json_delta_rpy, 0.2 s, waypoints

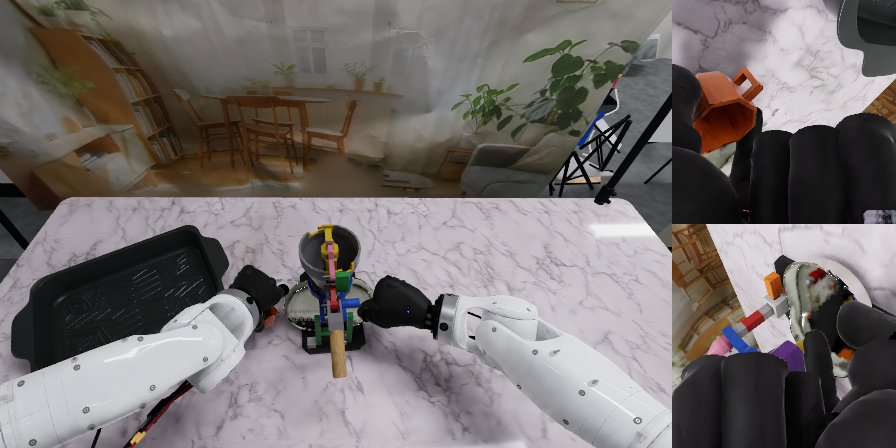R 460 -97 69, 33 19 -92, -40 -86 -33, 18, tips -14 -134 184, 0 -163 191, -24 -135 99, -2 -129 88, 10 -129 84. L 458 138 53, 0 0 -100, 99 -11 0, 38, tips -21 130 201, -6 175 192, -23 135 90, -9 132 79, 7 126 76. Camera 96 -11 705, 68 0 -73, 0 -100 1

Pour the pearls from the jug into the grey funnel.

{"right": {"position": {"x": 0.1, "y": 0.1, "z": 0.1}, "grip": 0.23, "thumb": {"thumb_x": 0.4, "thumb_y": -0.2, "thumb_z": -0.2}, "index": {"index_x": 0.2, "index_y": 0.4, "index_z": -0.3}, "ring": {"ring_x": -0.1, "ring_y": -0.1, "ring_z": -0.1}}, "left": {"position": {"x": -26.9, "y": -5.7, "z": -1.6}, "rotation": {"roll": 0.0, "pitch": 0.0, "yaw": 1.0}, "grip": 0.25, "thumb": {"thumb_x": -0.1, "thumb_y": -0.1, "thumb_z": 0.0}, "index": {"index_x": -0.1, "index_y": 0.2, "index_z": 0.1}}}
